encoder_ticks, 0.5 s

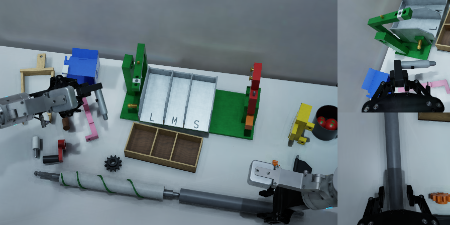R joints 73 51 -87 -83 29 20 57, 470 -164 47, 8 50 -86, 100 -2 8, 40. L joints -85 52 111 -64 -49 -18 -25, 637 257 127, 65 -60 -47, -74 -38 -55, 14. Camera 103 -15 1043, 48 8 -87, 15 -99 0
2876,2633,1053,1102,2375,2270,2692,40,1080,2645,3310,1322,1494,1844,1765,14

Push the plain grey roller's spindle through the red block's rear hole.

2876,2630,1052,1104,2373,2271,2695,41,1172,2663,3266,1282,1369,1828,1939,0
